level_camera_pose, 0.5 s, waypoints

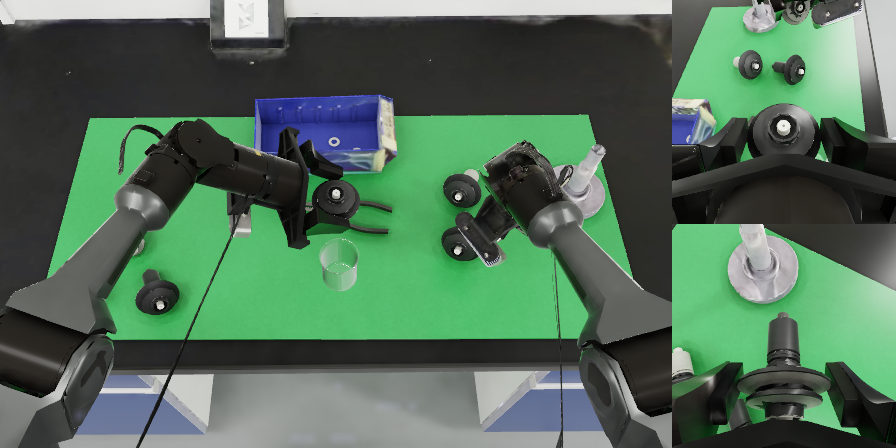R 278 735 432, 38 88 27, 50 5 -86, 64. L -8 659 416, 75 65 14, 10 9 -99, 65. Camera 849, -1 87 50, 100 1 0
R570684358538588527550505414064 L498665354575565514510509401065

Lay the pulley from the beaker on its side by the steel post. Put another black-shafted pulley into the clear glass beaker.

R571683359541587529551505414023 L499663353577563512510508401024
